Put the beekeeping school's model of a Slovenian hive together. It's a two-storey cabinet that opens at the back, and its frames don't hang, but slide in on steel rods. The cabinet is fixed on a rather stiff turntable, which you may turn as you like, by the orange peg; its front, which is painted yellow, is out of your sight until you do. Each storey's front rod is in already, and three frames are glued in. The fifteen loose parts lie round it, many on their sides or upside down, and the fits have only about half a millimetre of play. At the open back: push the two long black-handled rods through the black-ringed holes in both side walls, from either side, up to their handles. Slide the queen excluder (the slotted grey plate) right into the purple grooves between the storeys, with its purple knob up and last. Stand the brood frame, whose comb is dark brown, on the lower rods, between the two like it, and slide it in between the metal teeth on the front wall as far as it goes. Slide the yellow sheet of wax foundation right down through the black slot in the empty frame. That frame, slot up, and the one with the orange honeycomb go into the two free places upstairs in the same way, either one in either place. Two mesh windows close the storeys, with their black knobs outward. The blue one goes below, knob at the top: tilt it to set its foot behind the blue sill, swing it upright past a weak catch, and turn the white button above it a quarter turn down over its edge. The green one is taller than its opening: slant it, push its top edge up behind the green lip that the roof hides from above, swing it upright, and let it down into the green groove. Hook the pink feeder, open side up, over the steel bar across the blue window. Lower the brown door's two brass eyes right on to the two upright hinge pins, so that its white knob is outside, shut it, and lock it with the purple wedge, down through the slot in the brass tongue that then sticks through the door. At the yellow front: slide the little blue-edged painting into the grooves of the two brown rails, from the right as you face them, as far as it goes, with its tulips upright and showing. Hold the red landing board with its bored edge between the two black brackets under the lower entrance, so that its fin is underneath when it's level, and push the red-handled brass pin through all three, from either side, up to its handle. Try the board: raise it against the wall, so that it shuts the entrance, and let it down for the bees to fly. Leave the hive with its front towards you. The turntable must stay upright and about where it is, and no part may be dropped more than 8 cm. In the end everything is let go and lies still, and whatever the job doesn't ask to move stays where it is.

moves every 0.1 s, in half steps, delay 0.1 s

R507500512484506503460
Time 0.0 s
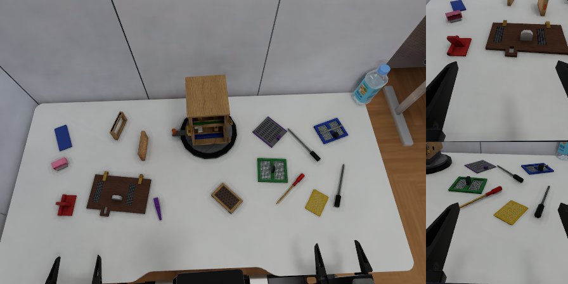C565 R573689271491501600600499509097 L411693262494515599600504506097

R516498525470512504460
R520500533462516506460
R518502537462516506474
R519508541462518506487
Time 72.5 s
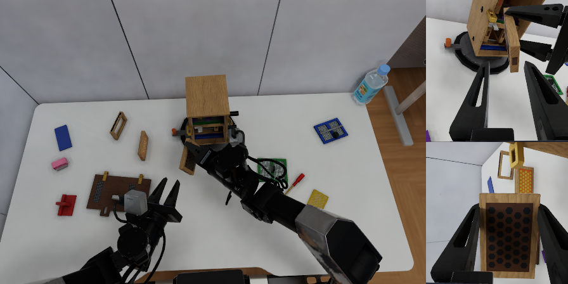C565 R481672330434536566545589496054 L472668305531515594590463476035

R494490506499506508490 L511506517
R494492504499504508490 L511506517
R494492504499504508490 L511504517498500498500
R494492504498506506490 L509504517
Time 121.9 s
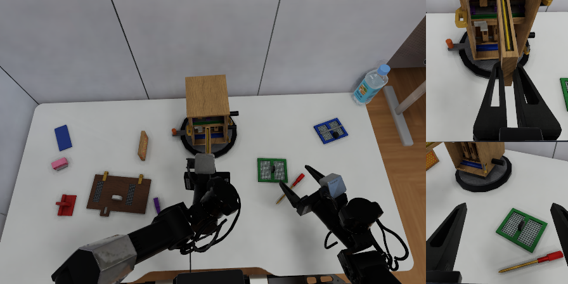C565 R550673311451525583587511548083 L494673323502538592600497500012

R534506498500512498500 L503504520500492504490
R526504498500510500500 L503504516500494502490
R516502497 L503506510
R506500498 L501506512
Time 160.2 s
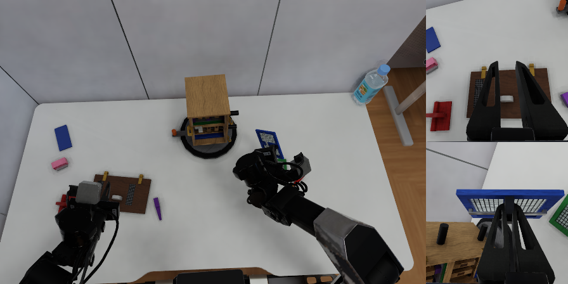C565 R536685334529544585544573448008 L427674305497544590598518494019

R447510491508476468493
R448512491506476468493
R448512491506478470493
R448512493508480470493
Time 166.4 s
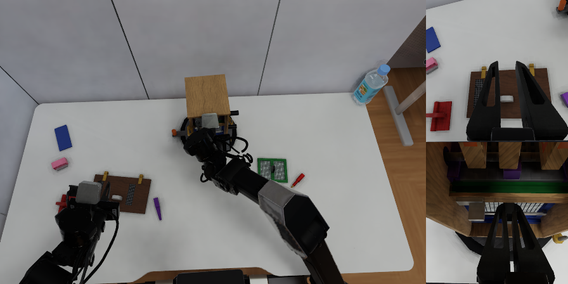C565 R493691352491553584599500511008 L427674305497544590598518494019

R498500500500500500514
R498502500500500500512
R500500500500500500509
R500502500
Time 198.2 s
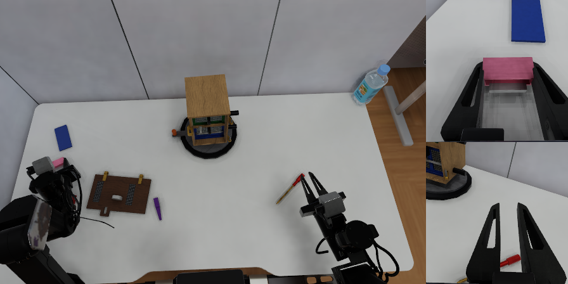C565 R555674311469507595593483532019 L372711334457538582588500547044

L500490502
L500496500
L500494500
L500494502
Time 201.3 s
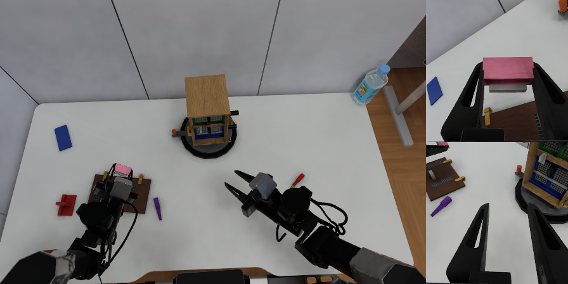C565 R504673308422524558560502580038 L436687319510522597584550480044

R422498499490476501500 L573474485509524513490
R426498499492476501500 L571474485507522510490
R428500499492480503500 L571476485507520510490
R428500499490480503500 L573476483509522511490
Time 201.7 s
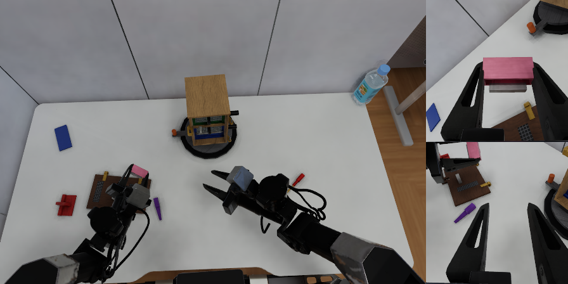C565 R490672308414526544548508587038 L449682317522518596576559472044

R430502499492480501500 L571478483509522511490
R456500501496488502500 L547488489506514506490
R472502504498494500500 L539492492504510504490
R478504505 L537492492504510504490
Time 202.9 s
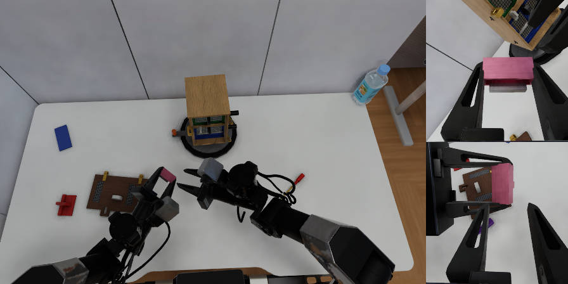C565 R475674309410527534538513591038 L468676312539512591563569464044

R492500501 L514500499
R496498502 L508502499
R496498500 L504502498
L504504498
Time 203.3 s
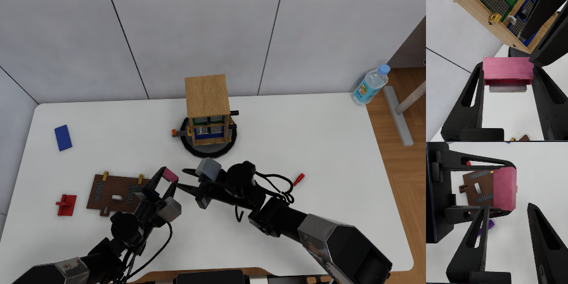C565 R474674309410527534538513592038 L469676312540512591562569464044

L504502500
L504502500
L504502500
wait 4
R490502505500498500493
R481504511500500500493
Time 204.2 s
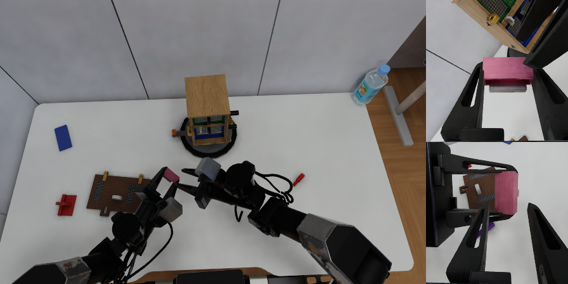C565 R474674310410526534538513592036 L469676312540512591562569464044

R483508511500500500495
R486510507
R486506505
R488504503
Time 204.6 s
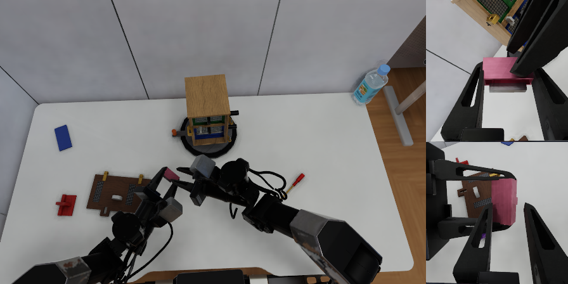C565 R471675311410527534538513592032 L469676312540512591562569464044

R488504503
R488504505
R488504505
R492504503500500500468
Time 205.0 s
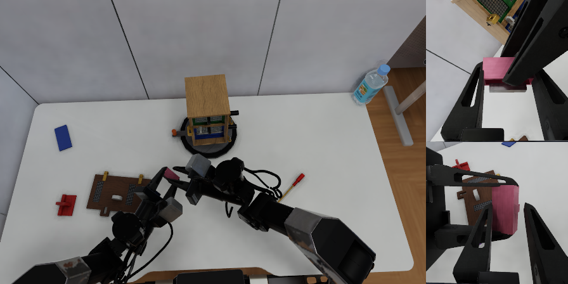C565 R468676312410526534538513592032 L469676312540512591562569464044

R498502502500500500468
R500502502500500500476
R500502502500500500476
R502502502500500498476
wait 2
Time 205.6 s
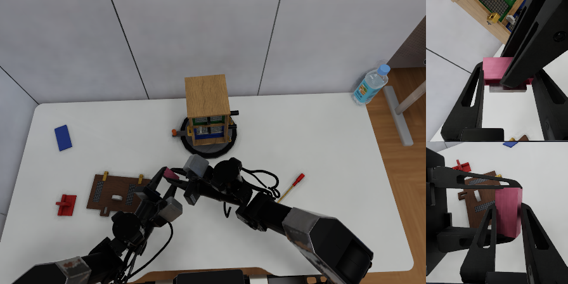C565 R467676311409526533537513592025 L469676312539512591562569464044

hold
hold
R500502502500500500514
R500502502500500500507
R500502502500500500505
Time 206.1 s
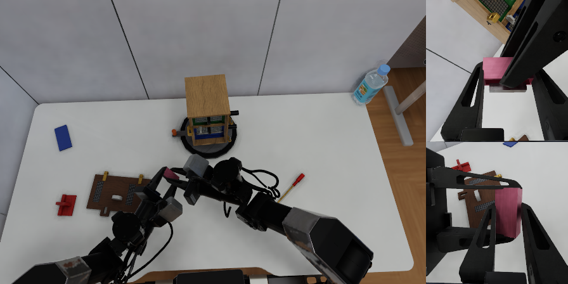C565 R468676312410527533538513592033 L470676312541512590562569462044

L494500502
L494500502
L496500502
L496500502
R514496495
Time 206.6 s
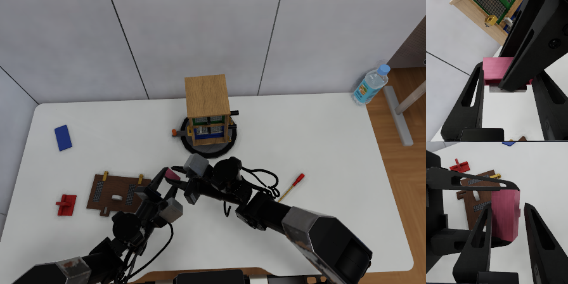C565 R468676312409527533537513592032 L470676312541512591562569463044

R524496494
R530494494
R522496495500502500500
R518496495
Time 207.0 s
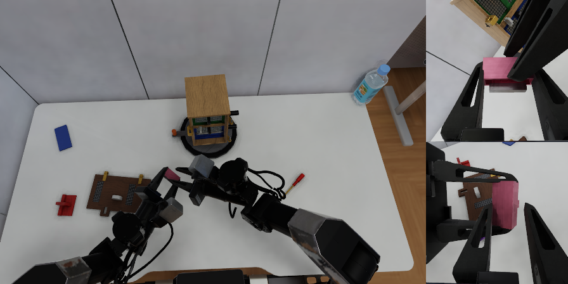C565 R472675311409526533537513592032 L470676312541512591562569463044

R514496493
R514496495
R516496495
R516496495
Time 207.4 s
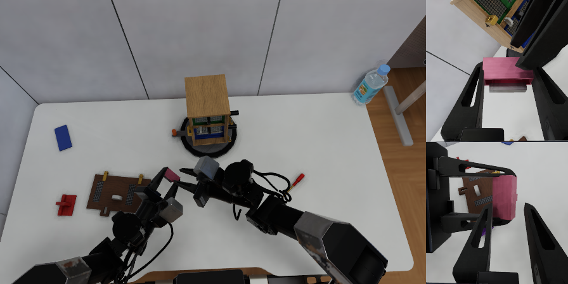C565 R474674310410526534538513592032 L470676312541512591562569463044

R512496495
R506498496
R504502498
R502504498
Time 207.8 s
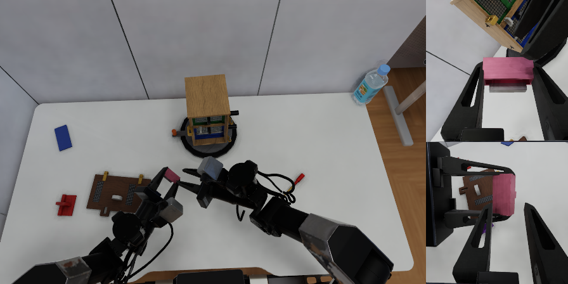C565 R475673309410526534538513592032 L470676312541512591562569463044

R502504498
hold
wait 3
R494500500500500500507 L500498500
R488500499500498498507 L500496498
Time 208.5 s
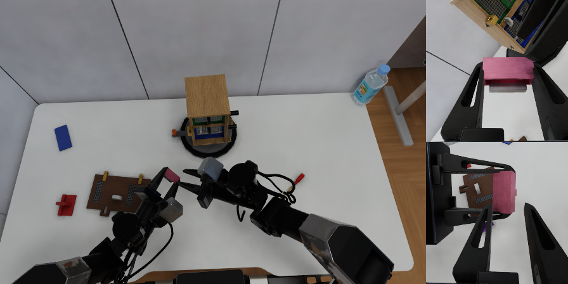C565 R476674309410526534538513592034 L470676312541512591562569463044

R490500499500498500505
R492498499
R496500500
R496500500
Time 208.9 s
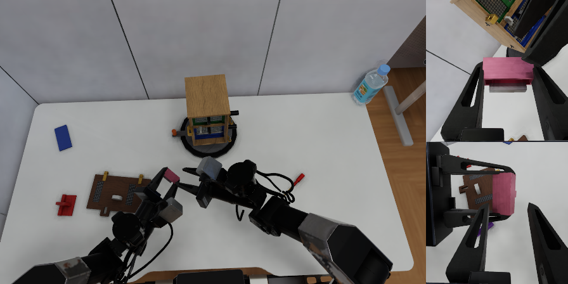C565 R475674309410527533538513592039 L470676312540512591562569463044

R496500500
hold
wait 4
R490504503498500500492
R482506507498502502492
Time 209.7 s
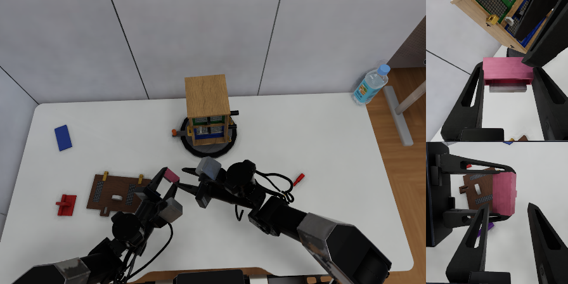C565 R474674310409526533537513592036 L470676312540512591562569463044

R482508507
R484508507
R486504507
R488504505
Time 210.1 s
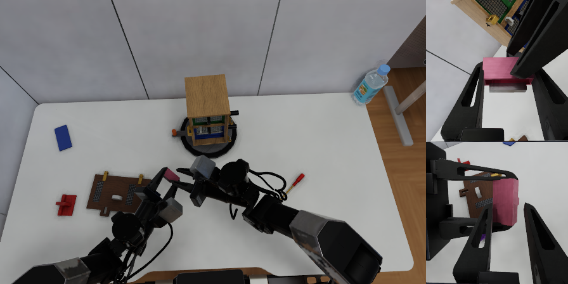C565 R470675311409526533537514592032 L470676312540512591562569463044

R488504505
R488504507
R490504505
R494504504498500498468
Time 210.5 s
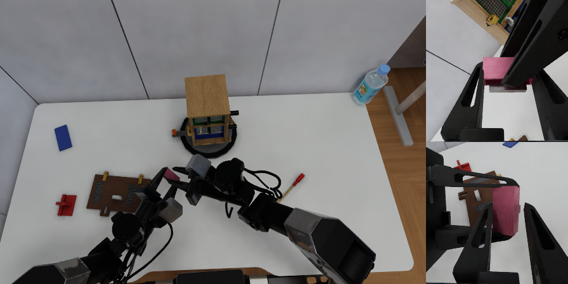C565 R468676312409526533537514592032 L470676312540512591562569463044

R498502502500500498468
R502502504500502500475
R502502502500502500475
R502502502500502500475
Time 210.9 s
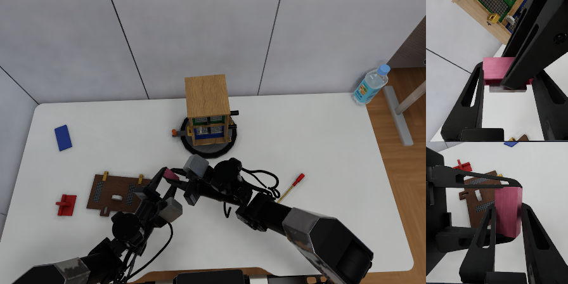C565 R467676311409526533537514592025 L469676312540512591562569464044

hold
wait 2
R500500502500500500514
R500500502500500500507
hold
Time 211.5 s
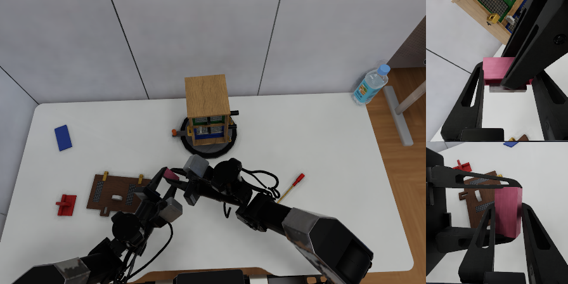C565 R468676312409526533538514592034 L470676312540512591562569463044

hold
hold
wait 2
R514498497
R526496494
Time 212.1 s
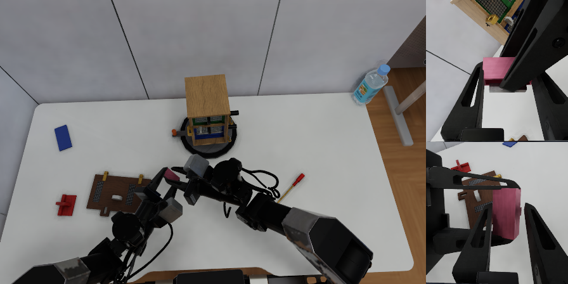C565 R469676311409527533537514592032 L470676312540512591562569463044

R529494492
R520492495
R516492497
R514494495
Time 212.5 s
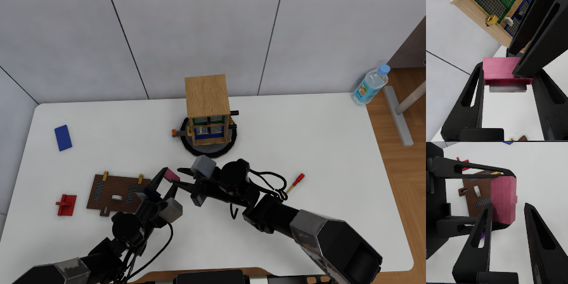C565 R472675311410527533538514591032 L470676311541512591562569463044

R515492491
R515492491
R515492491
R512494493
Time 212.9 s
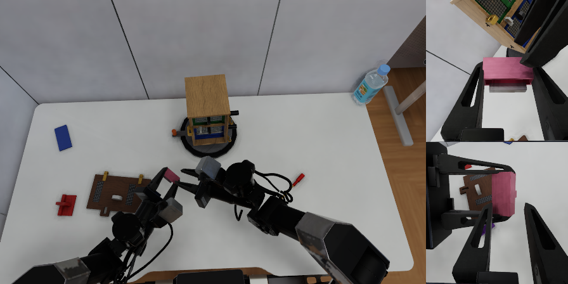C565 R475674309409526533538514591032 L470676312540512591562569463044

R506498496
hold
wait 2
R512500493502498496507 L504508498500498496490
R523500489502498494507 L508514499
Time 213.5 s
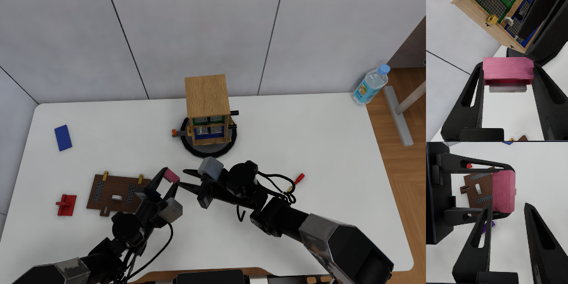C565 R476674309410527533537513592035 L469675312539510591564569465044

R527498490 L514522497498500498490
R516498495 L510520497
R502502500 L508510497
R490500503 L504504498
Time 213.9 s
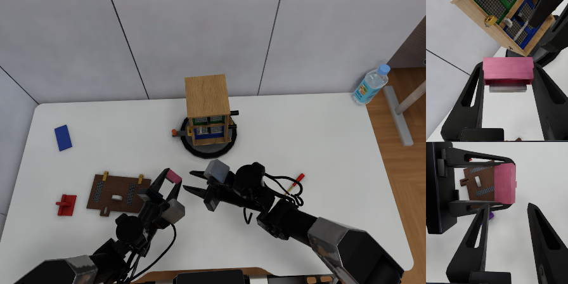C565 R480674307410528533537512592038 L471677311539510591564568465044

R484500503
R484502505 L502500500
R482500505
R486500503
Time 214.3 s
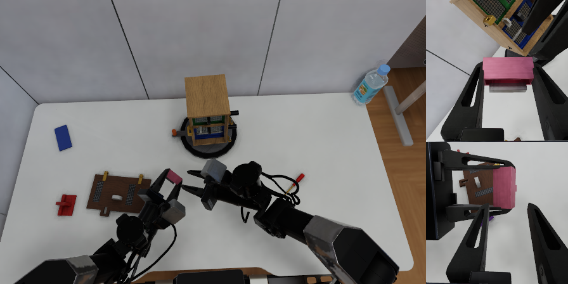C565 R477675309410529533537512592038 L471677311539511591564568464044

R492498501
R496498500
R496496500
R496496500
R496498500
hold
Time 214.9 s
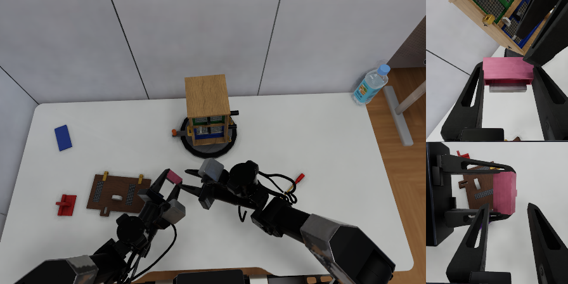C565 R476675309410528533537512592038 L471678311539511591564568464044

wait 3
R490504503504502496493
R481508509506506496493
R480510505504504496495
R484510503
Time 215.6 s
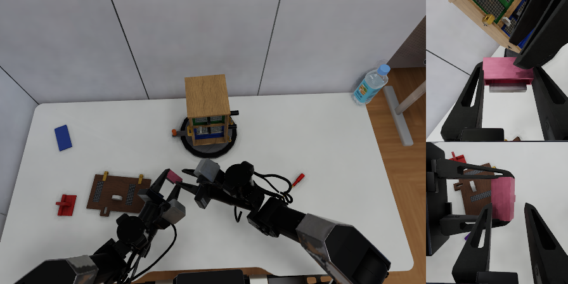C565 R474676310412529536540509591032 L471678311539511591564568464044

R486504505
R488504505502500498500
R488508505
R488508503
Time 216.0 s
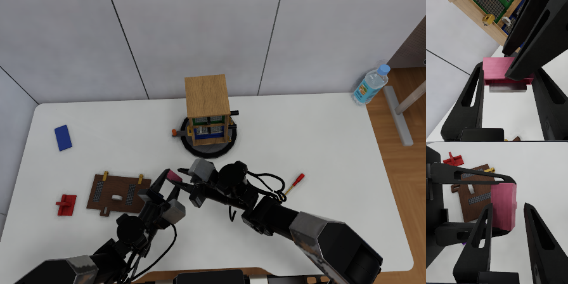C565 R471676311412529537540508591032 L471678311539511591564568464044

R488508505
R490508503500500500468 L504496498
R494508502498500500468 L506496496
R500508504498502498480 L510496495
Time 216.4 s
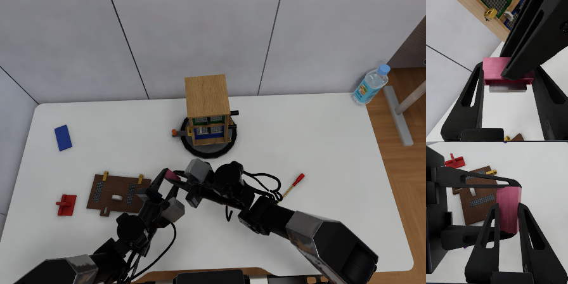C565 R470675312412527538542507591001 L470679312537513592564569465044

R496514496 L512492495502504496490
R496516494 L510490495
R496516494 L508490497
R496516494 L508490497
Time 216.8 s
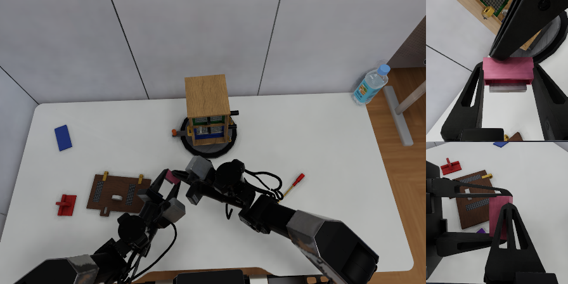C565 R470675312412527539542507591000 L470679312537513592564568465044

R496516494 L508490497
R496518494 L508490497
R496518494 L508492497
R496516494 L506490496
R494516494 L506490496
R496518494498498496532 L506492496
R496518494498498496532 L506492496
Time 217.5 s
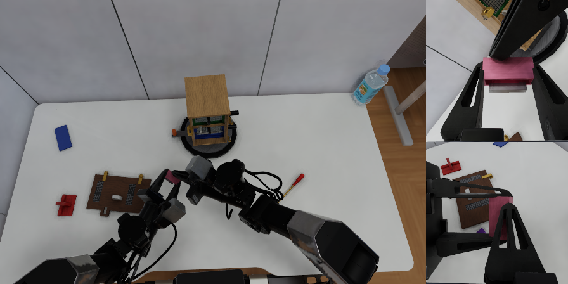C565 R470675312411527537541507591009 L470679312537513592564568465044

R498518500496500496522 L508492497
R502518504 L498496502
L490506505
R502494500 L492506503
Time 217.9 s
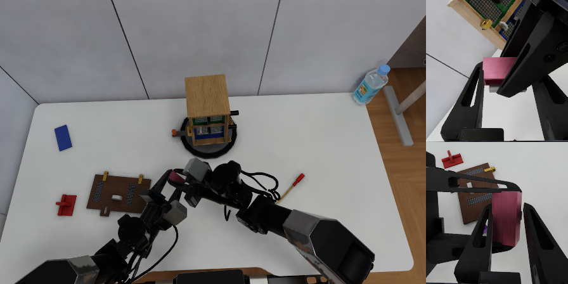C565 R469678311412530537541508591030 L472677311540510591564567464044

R502494500 L492506503
R514494495 L494504502
R525494492 L496502502
R529492492
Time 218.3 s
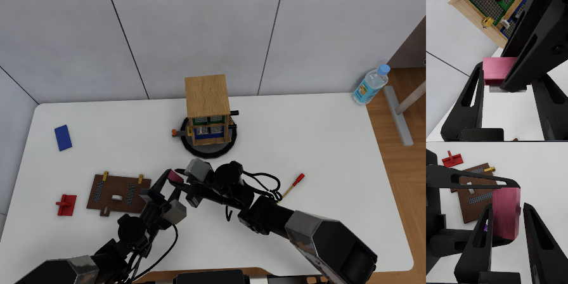C565 R471678310412530537541508591031 L472677311540511591564568464044

R520494497
R516494497
R512496495
R512494493
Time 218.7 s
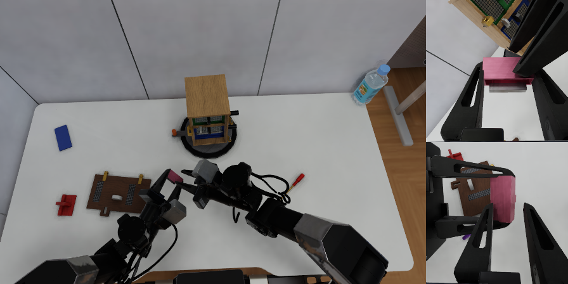C565 R475676310412530537541508591031 L472677311539511591564568464044

R512494493
R512494493
R510496493
R506500494
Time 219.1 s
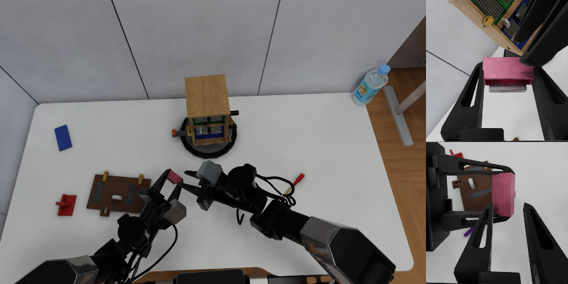C565 R477675309412529537541508591031 L472677311539511591564568464044

hold
hold
hold
hold
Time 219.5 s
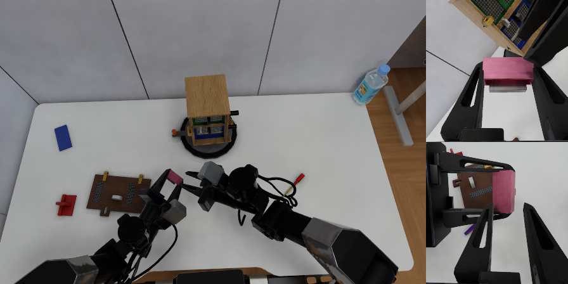C565 R477675308412530537541508591031 L472677311539511591564568464044

L516492501507500512490
L534482502515500523490
R524482500502500496514 L546476499517504523490
R546464499505498492514 L546480499515504521490
R544460499504500494507 L534488500509502515490
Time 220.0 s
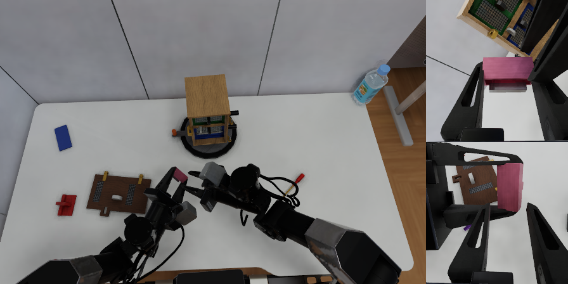C565 R481674308413533536540506591044 L477673311537507593552581473044

R540458503504500496500 L530490500507502512490
R536470500502498494500 L526492500509500515490
R536472502502500494500 L526492498507502512490
R528472502 L524494498505502508490
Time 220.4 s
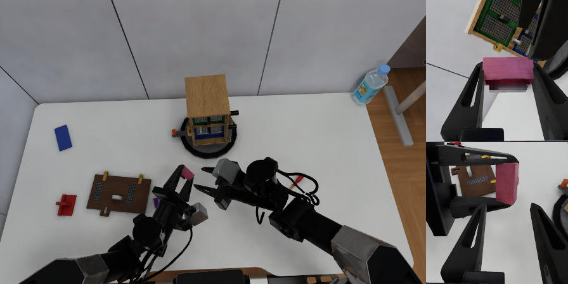C565 R489668307414536536539502592044 L481671312536505593545587478044

R520480501502500498500 L518494499506502506490
R506490504 L520496499505502508490
R496496506 L520494499505500508490
R491498507 L520492499506502506490
